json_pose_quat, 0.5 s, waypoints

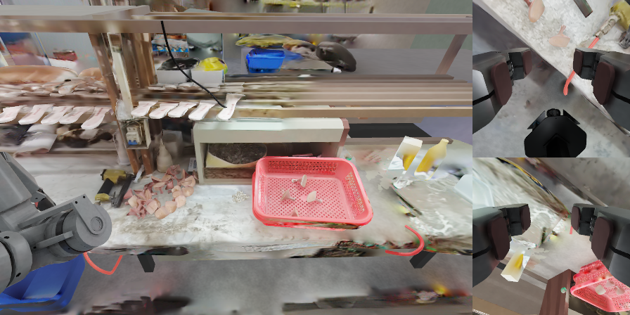R 420 -774 219, 37 -2 -93, -50 84 -21, 74. L 482 602 113, 22 7 -97, 67 -74 9, 76. Base. Camera 56 3 701, 80 0 -60, 0 -100 1
{"right": {"position": [0.420, -0.774, 0.219], "rotation": [0.179, -0.274, 0.943, -0.061], "gripper": 0.074}, "left": {"position": [0.482, 0.602, 0.113], "rotation": [0.005, 0.926, 0.360, 0.116], "gripper": 0.076}, "base": [0.000, 0.000, 0.000]}

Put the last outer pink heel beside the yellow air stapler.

{"right": {"position": [0.420, -0.773, 0.219], "gripper": 0.073}, "left": {"position": [0.458, 0.599, 0.151], "rotation": [0.006, 0.925, 0.362, 0.120], "gripper": 0.078}}
